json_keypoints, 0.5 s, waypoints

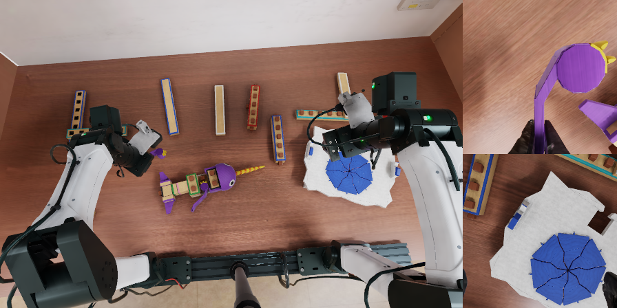R 286 -263 212, 30 2 -95, 25 -97 6, 96. L 308 271 85, 17 -12 -98, -60 -80 0, 5. Camera 72 31 786, 32 -2 -95, -7 -100 0
{"right": {"points": [250.0, -265.0, 326.5, 272.2, -206.9, 208.7, 300.8, -318.9, 215.7]}, "left": {"points": [287.4, 285.7, 202.3, 300.6, 260.8, 85.0, 315.5, 280.5, 85.1]}}

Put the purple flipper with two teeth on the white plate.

{"right": {"points": [250.3, -265.1, 326.6, 272.2, -206.5, 208.8, 301.0, -319.3, 215.7]}, "left": {"points": [306.1, 221.1, 233.9, 304.6, 193.6, 116.7, 324.2, 197.2, 117.3]}}
